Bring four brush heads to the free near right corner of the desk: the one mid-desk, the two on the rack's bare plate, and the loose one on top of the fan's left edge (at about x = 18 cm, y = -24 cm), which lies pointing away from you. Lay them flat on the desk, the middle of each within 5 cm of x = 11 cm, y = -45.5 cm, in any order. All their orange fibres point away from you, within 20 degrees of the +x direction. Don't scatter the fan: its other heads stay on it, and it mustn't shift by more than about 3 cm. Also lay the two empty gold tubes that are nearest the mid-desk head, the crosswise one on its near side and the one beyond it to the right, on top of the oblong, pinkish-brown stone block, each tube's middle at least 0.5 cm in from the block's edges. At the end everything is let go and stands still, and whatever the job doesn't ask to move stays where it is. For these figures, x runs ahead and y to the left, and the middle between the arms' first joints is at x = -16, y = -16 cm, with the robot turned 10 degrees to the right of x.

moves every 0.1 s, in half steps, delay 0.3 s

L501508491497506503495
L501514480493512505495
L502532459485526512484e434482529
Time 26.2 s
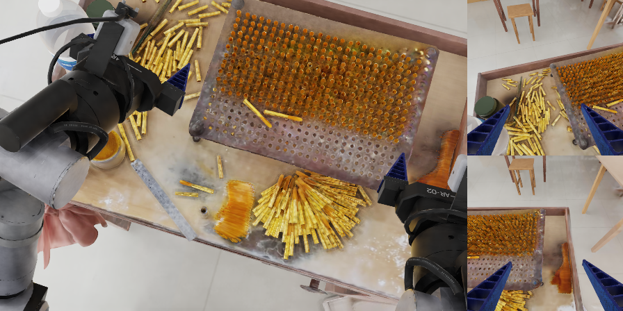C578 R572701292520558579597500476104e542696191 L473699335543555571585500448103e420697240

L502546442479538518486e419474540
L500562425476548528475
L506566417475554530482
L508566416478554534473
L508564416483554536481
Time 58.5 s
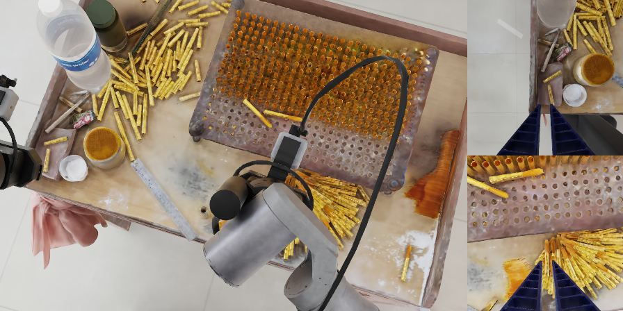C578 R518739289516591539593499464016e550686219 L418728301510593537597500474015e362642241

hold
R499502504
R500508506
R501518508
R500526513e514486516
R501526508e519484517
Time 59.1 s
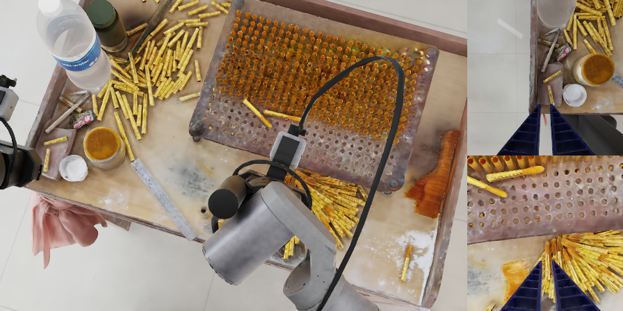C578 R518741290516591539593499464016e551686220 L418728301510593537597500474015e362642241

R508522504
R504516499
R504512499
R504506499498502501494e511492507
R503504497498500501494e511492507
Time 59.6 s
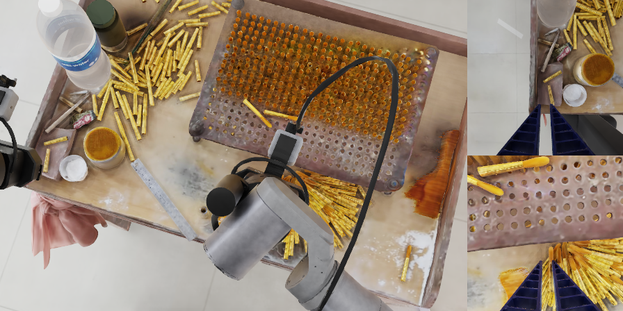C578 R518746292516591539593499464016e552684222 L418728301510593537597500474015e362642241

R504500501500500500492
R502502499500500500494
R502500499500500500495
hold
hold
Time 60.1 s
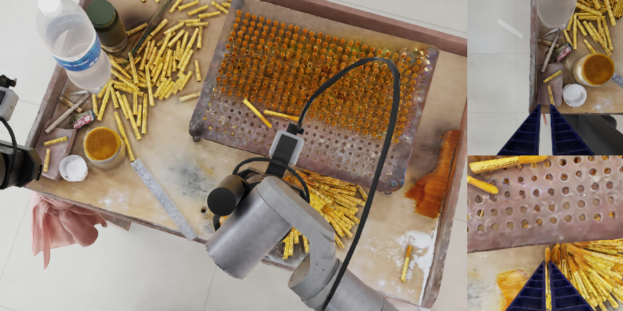C578 R518747292516591539593500463006e553683223 L418728301510593537597500474015e362642241

hold
R501494497500500500504
R499488498
R499474498
R499460498e515482518
R498464501e518478521
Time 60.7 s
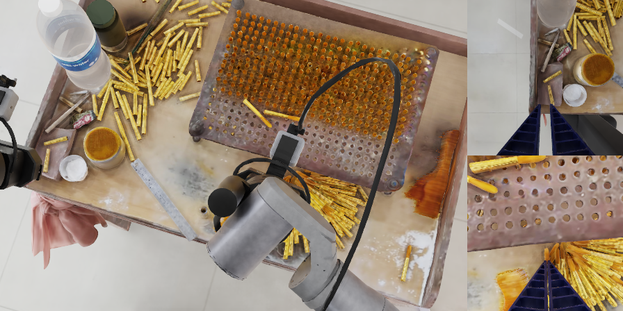C578 R518746291516591539593499463004e554683223 L418728301510593537597500474015e362642241

R499474503
R500488500
R501496502
hold
hold
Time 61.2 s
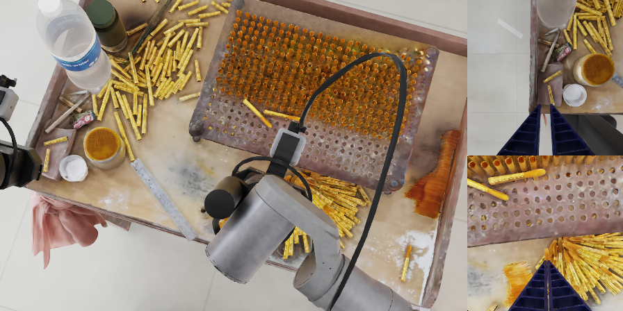C578 R518740291516591539593500463004e556680225 L418728301510593537597500474015e362642241

hold
R505484496
R509472490
R539462473502498499500
R570462457504496499500e581474464
R597478445504494499500e604466434
R606490442506490498500
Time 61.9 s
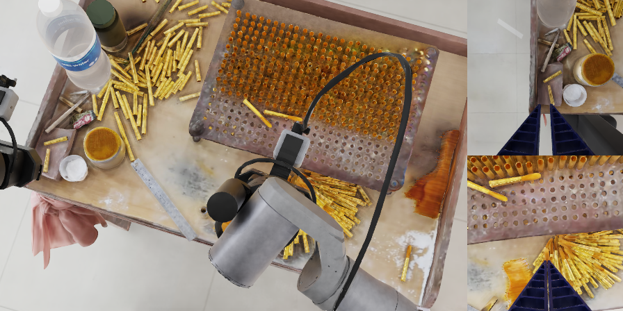C578 R520736289516591539593499464004e560679223 L418728301510593537597500474015e362642241

R611498438504492499500
R611498438504492501500
R610502440504492501500
R610506440504492499500
R585534452504496499500
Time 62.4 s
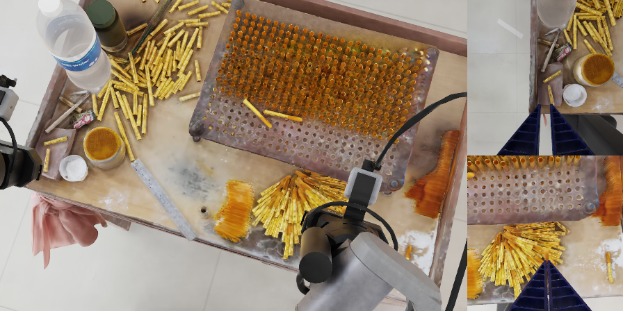C578 R546733275514589543595499470004e582670204 L418728301510593537597500474015e362642241

R563562462502498499500e502488431
R533572475e487518460
R521566488
R501542497
R500524494
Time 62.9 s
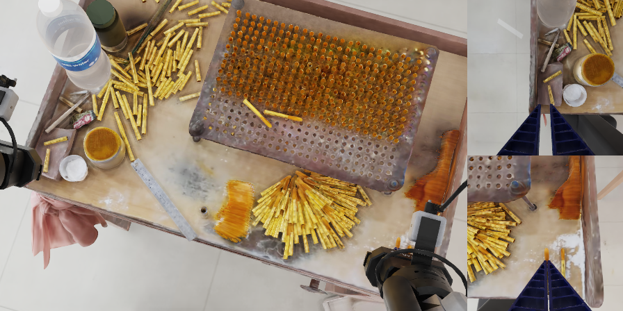C578 R567741264512588547597500475004e592658181 L418728301510593537597500474015e362642241

R500508500500500500514
R497504499500500500513
R497502499500500500509
hold
hold
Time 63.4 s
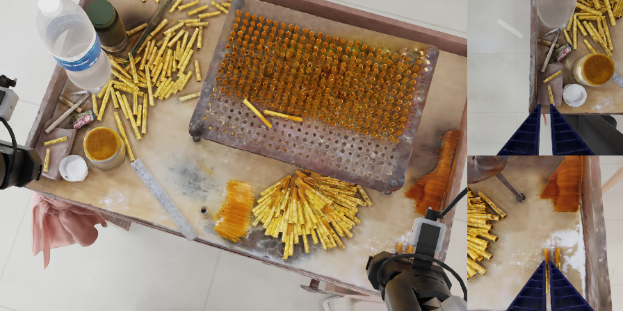C578 R569748263513588546597500474011e590662179 L418728301510593537597500474015e362642241

hold
hold
hold
hold
hold
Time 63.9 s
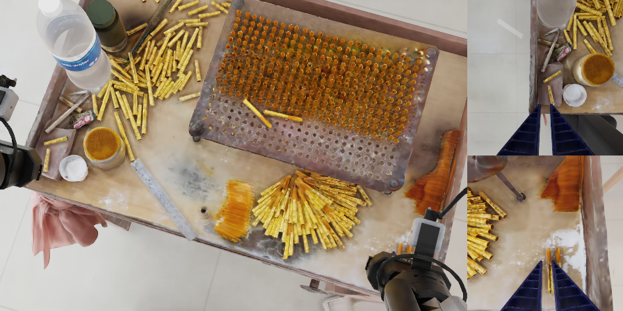C578 R569748263513588546597500474016e591661179 L418728301510593537597500474015e362642241

R498486501
R500470500
R504432505
R505404507
R482396528496518501500
R462402542489538504500
R439434565487552511500
R439468571485562512500
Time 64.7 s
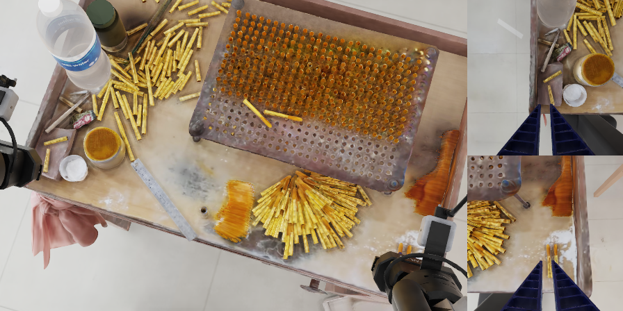C578 R568735262514589543596499471016e592657183 L418728301510593537597500474015e362642241

R434488571483566517500
R435492566483568519500
R437492566487568522500e438492604
R436492564489568523500e447480588
R439490567493568522500
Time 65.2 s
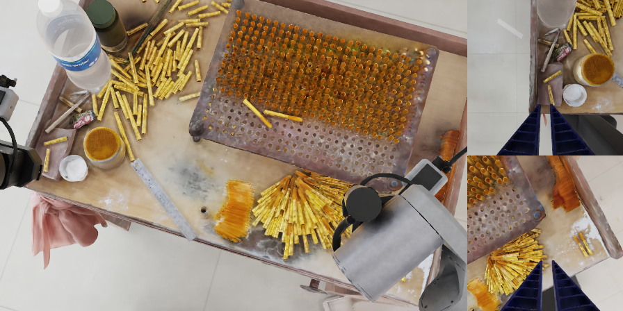C578 R553724276520596520567502426016e580667215 L418728301510593537597500474015e362642241

R434492565494568525500
R436492564499568526500
R436492564501568527500e468484535
R434492565505568526500e479484525
R439494565508568523500
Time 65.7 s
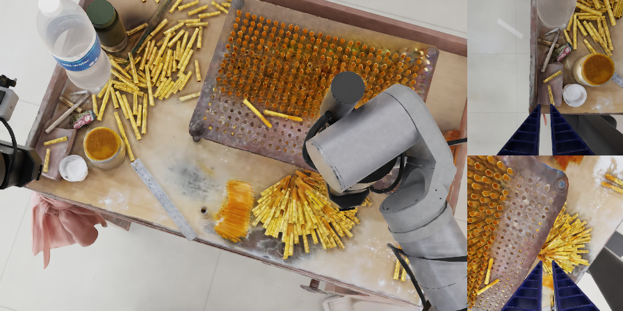C578 R536723292505600504510504401016e565666234 L418728301510593537597500474015e362642241

R434496565513566523500
R435496566515568522500
R440508563513558519500e472508506
R443520559514546514500e474504510
R470524539506522504500
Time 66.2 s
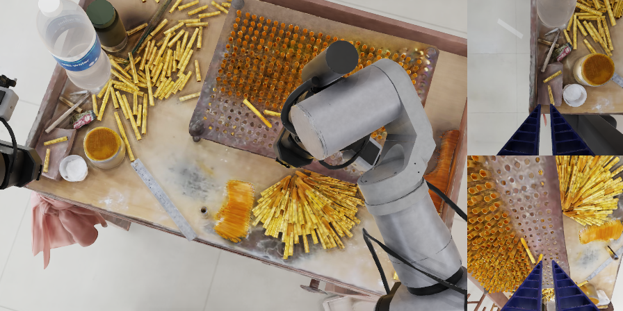C578 R519721309489598514448506415016e556666239 L418728301510593537597500474015e362642241

R483522519
R500512511
R499504504
hold
hold
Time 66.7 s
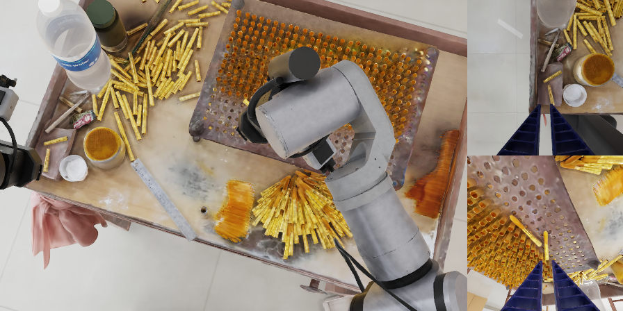C578 R509726319486596524427506432016e550668241 L418728301510593537597500474015e362642241

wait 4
R500504500502502499500
R497510499
R493520498501502496500
R493526498502502493500e499496504
R496526499e508492504
R507522502
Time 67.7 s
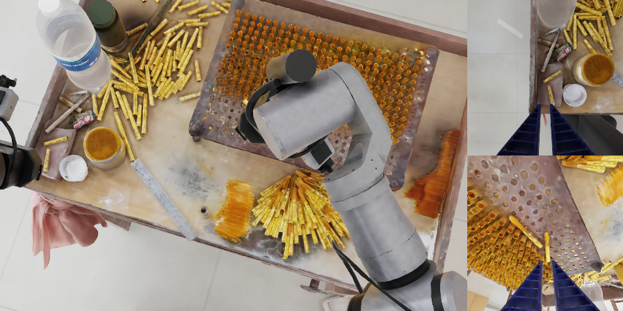C578 R509727319487596525426508433016e550668241 L418728301510593537597500474015e362642241

R507516502
R504512499
R501506497498500501494
R501504497498500501494e507494502
R502502499500500500492
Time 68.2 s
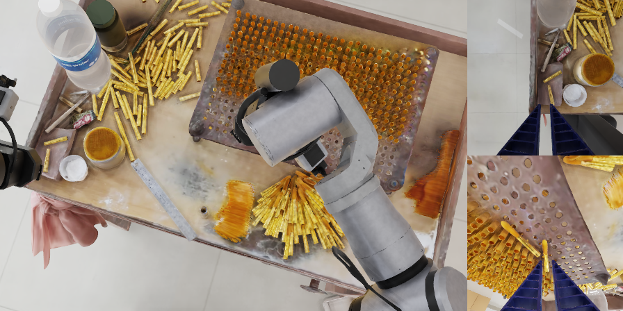C578 R509732320490596526426510433016e550668241 L418728301510593537597500474015e362642241

R506502500499500498494
R504502499500502500495
R504502499
hold
hold
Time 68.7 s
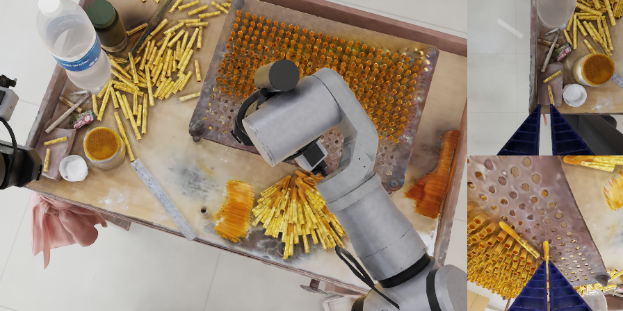C578 R508732320489596526427510433005e551667242 L418728301510593537597500474015e362642241

R501488496500500500504
R500472494
R497460497
R496456501
R497472503e510482509
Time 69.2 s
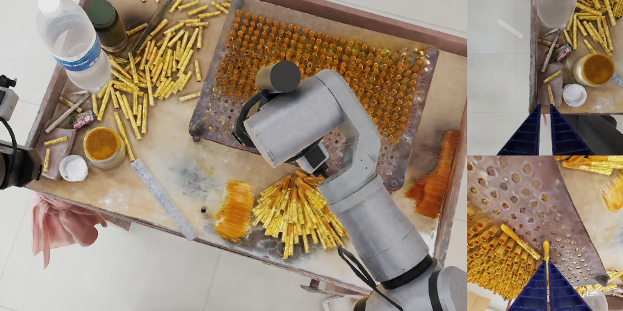C578 R509731319490596525426510433005e551667241 L418728301510593537597500474015e362642241

R497488503e507486506
R499496503
R496496501
R497496503
R497496503
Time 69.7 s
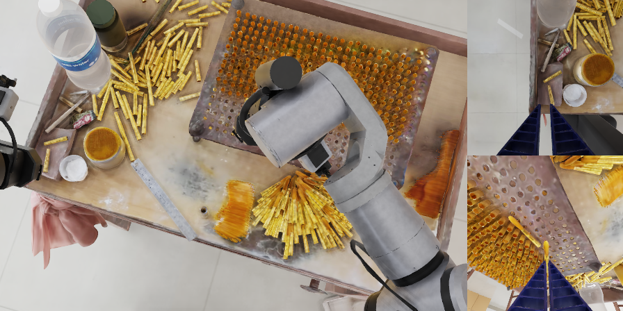C578 R509726318490596526426510433005e554664242 L418728301510593537597500474015e362642241

R497498503
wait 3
R505500492497492499500
R512500485497484499500
R535502468497466499500
R546504451496450499500
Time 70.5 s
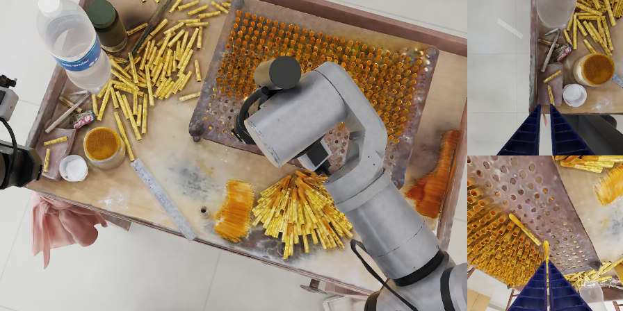C578 R508725318489596526427510432005e555664242 L418728301510593537597500474015e362642241

R562506441495442498500
R562504437494434496500
R568504435496432495500
R568504435496434495500
R566506431495434493500
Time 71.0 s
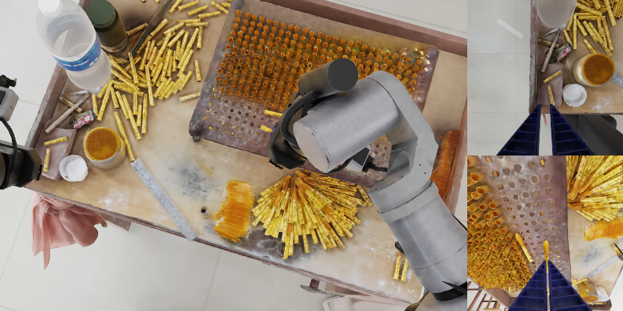C578 R518726307482597516462508408005e564662237 L418728301510593537597500474015e362642241

R564506432495432493500
R564508432497432492500
R566508431497432492500
R566506429497432492500
R566506431499432492500
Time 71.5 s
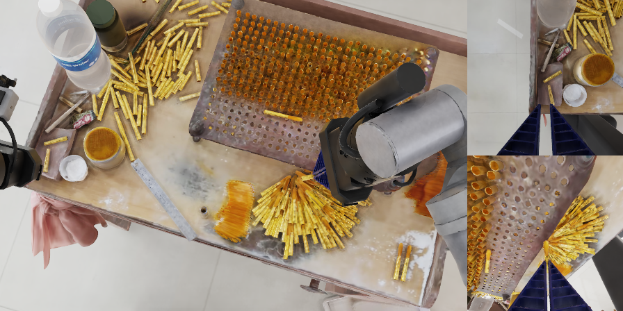C578 R534727290481598501525505403005e575658231 L418728301510593537597500474015e362642241

R564506430502432493500
R564506430500430494500
R566518429502432493500
R564528430502434493500
R546556445501456496500e523498458
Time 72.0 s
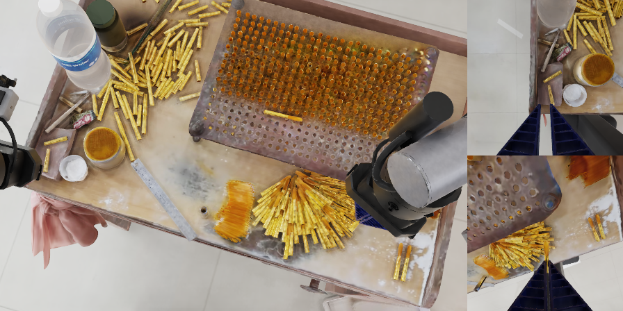C578 R551729273491599492578502438005e584655223 L418728301510593537597500474015e362642241

R526578465501478497500e505514473
R515572477500490500500
R508558486
R501534497
R501520496
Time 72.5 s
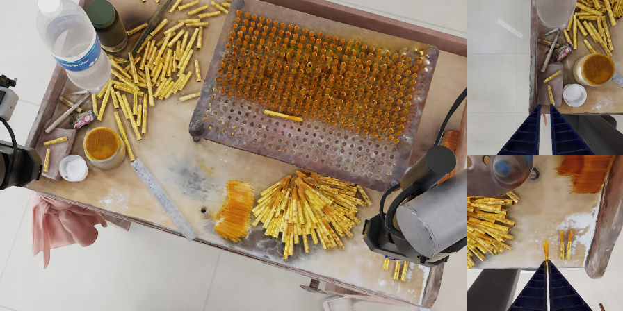C578 R563741261498600492597500474005e589654214 L418728301510593537597500474015e362642241

R502508499499500498514
R502504499499500498512
R500500500500500500508
hold
hold
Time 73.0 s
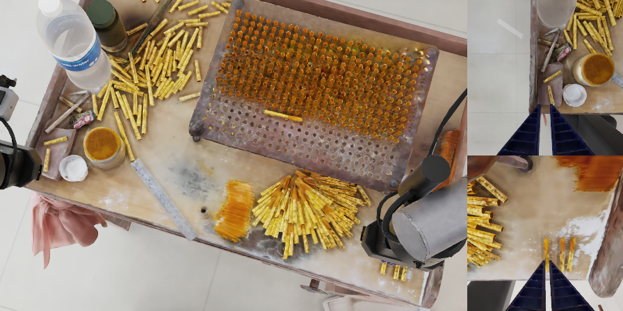C578 R563747260498600491597500475012e588657213 L418728301510593537597500474015e362642241

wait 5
R500488500
R500474500
R501438502
R499412503
R481404528501518502500
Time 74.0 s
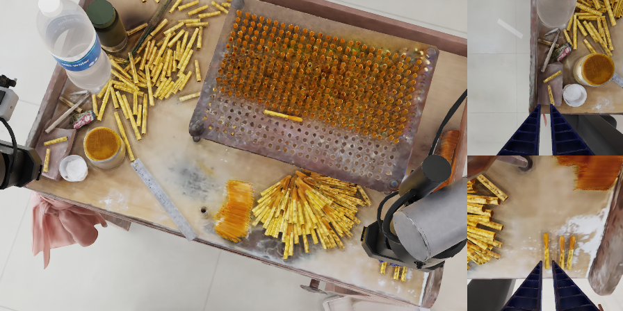C578 R563746259498600491597500475016e588656213 L418728301510593537597500474015e362642241

R460408549499536503500
R442442574499552504500
R432474587500564506500
R425490587499568509500
R426490589501568508500
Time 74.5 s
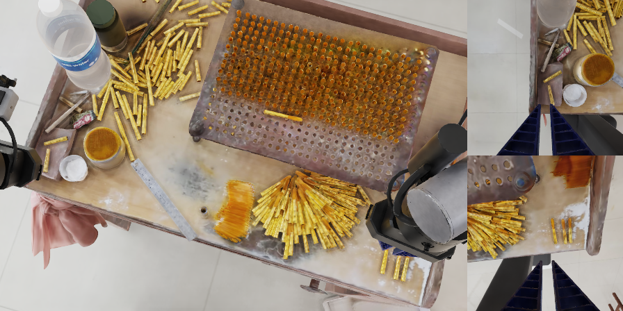C578 R558726265495599490590501457016e589650218 L418728301510593537597500474015e362642241

R425492591503568508500e459500551
R427492591503568508500e460498547
R427492586503568508500
R427492586505568507500
R426492589507568506500
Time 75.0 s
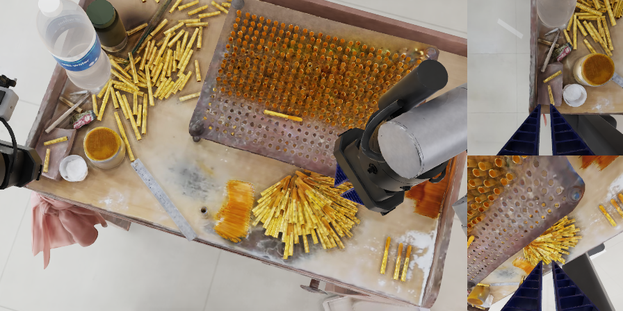C578 R539723288484599498546506412016e578652232 L418728301510593537597500474015e362642241

R426494589507566506500
R437508578506550504500
R450518567503536503500
R474524539500520500500
R489522521e468510512
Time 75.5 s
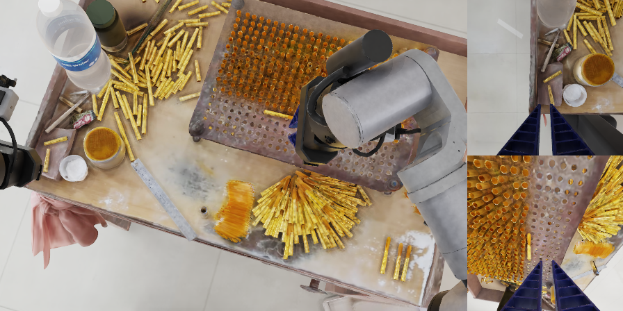C578 R521722310481597513486511402016e566654241 L418728301510593537597500474015e362642241

R499514509e484510504
R494504500
hold
hold
hold
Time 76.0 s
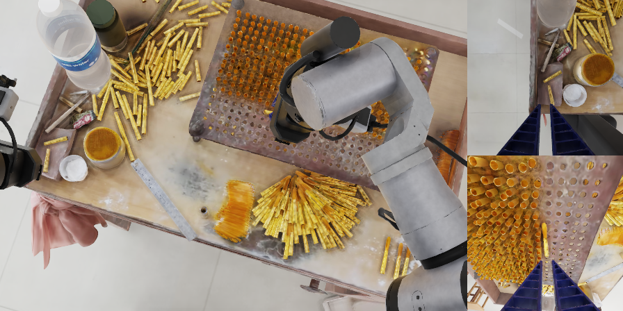C578 R516726318483597516474511404016e557655246 L418728301510593537597500474015e362642241

R501504497
R504508494496498501500
R512518491494498502500
R515524488492498501500
R510524492494500502500
R504520499
R500514500
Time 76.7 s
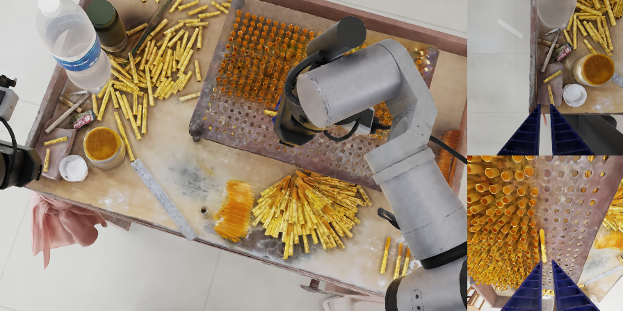C578 R518728317482597513475509403016e557656246 L418728301510593537597500474015e362642241

R498508501
R499504498
R498504494
R498504488
R500504483
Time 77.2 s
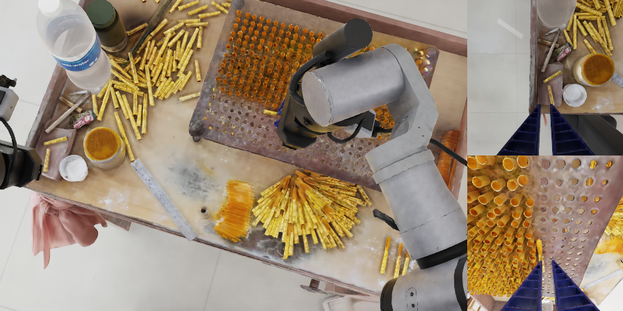C578 R518731316481597512475507403016e556657245 L418728301510593537597500474015e362642241

R502490487
R502476493
R503474501
R502478506
R501488504
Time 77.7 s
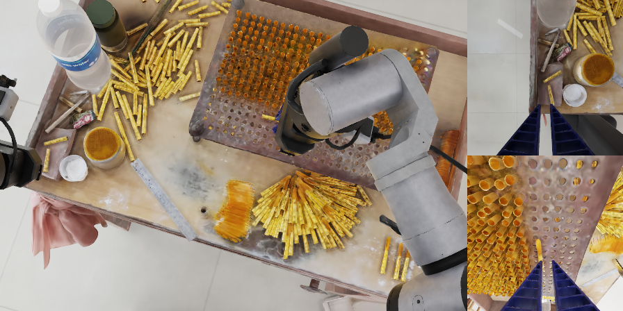C578 R518730313481598511475506403016e558658244 L418728301510593537597500474015e362642241

R501494504
hold
hold
R499504504
R497512510504502499500
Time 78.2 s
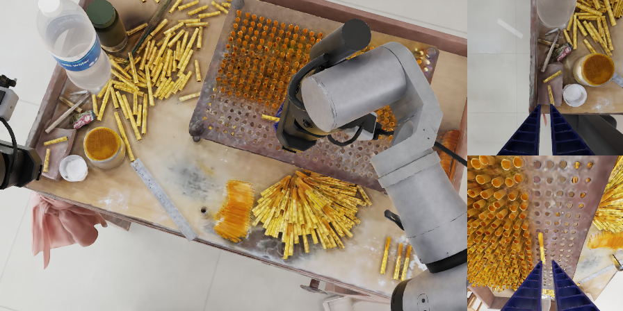C578 R518727314481597512475507403016e559656245 L418728301510593537597500474015e362642241

R493522511506502498500
R494532507504502499500
R497526503
R500518500
R500510500500500500494
R499506498500500500494
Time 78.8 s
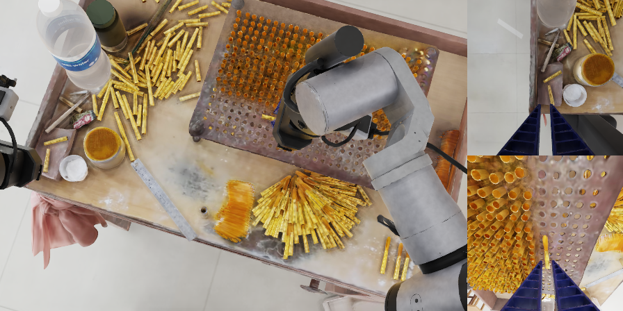C578 R517731316482597515474510404016e557658244 L418728301510593537597500474015e362642241

R501504497499500498492
R501504497499500498494
R502504499500500500495
R499504498
R499502498
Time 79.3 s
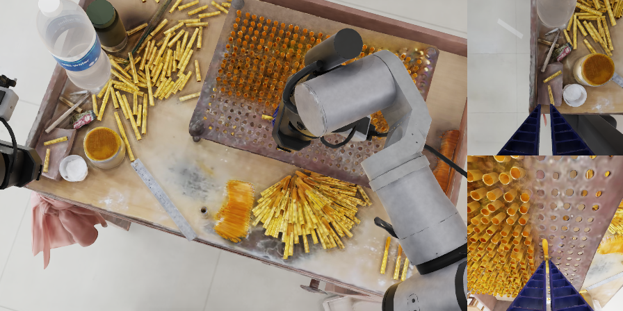C578 R517732316482597515473510404006e557658244 L418728301510593537597500474015e362642241

hold
R501488496499500498504
R500474494
R501462497
R500458500
R499472503
R497486503
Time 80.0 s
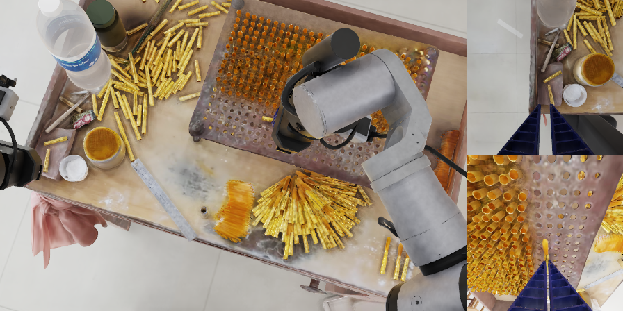C578 R517730315483597514473509404005e558658244 L418728301510593537597500474015e362642241

R499496503
R499496503
R501496502
R499496503
R499496503
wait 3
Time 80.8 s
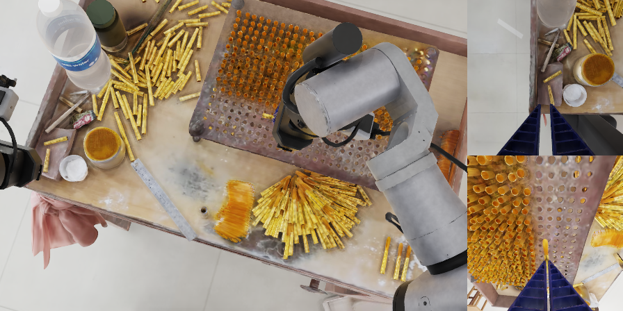C578 R517726315483597515473510404005e559656244 L418728301510593537597500474015e362642241

hold
R507500491500492500500
R514502480500484500500
R534506458497466497500
R546506439494450496500
R560508425496440495500
R563510415495434493500
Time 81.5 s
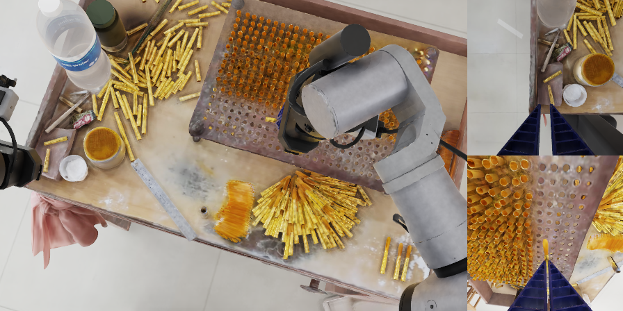C578 R519725312481597513483510402005e562656243 L418728301510593537597500474015e362642241

R565512410495432493500
R564510413495432493500
R566512412497432492500
R564510413499430492500
R565512410499430492500
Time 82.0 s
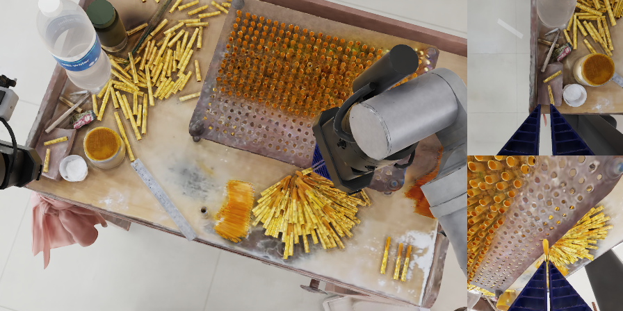C578 R534727293483599499541506409005e573655235 L418728301510593537597500474015e362642241

R563510409499432492500
R561522412500434494500
R558536415502436493500
R539562439501460496500
R520582463499482498500
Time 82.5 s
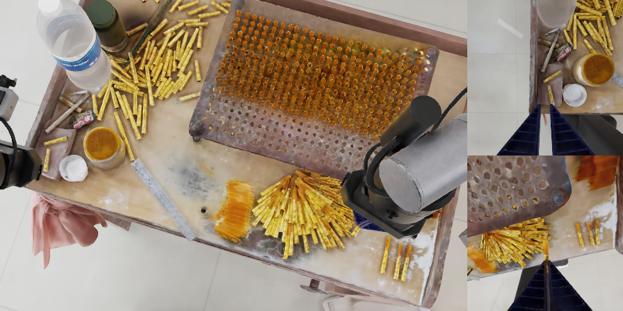C578 R551729271493599492587502451005e584653224 L418728301510593537597500474015e362642241

R510574479
R503560486
R501536496
R500522494
R499510498500500500514
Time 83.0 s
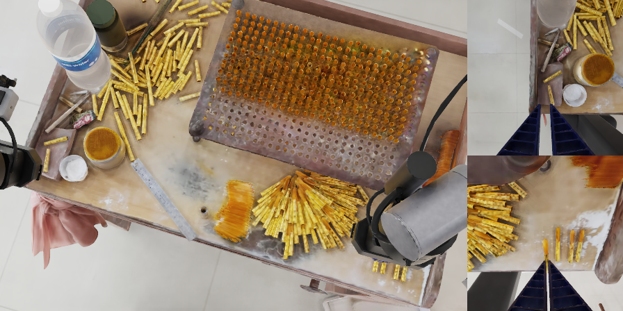C578 R559744260498600492597500475005e588656215 L418728301510593537597500474015e362642241

R499506496498500501512
R499504498500500500508
hold
hold
hold
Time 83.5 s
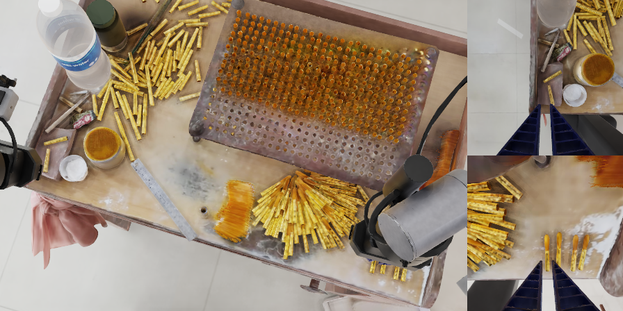C578 R559748260498600491597500474016e587658215 L418728301510593537597500474015e362642241

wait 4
R500486500
R500472500
R501444504508500497500
R500424506516500496500
R499440504516498496500
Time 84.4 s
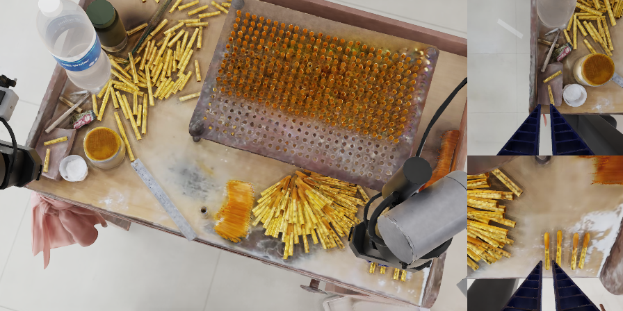C578 R559747259498600491597500474016e588657214 L418728301510593537597500474015e362642241

R497466503512498498500
R498486501
R499494503
hold
hold
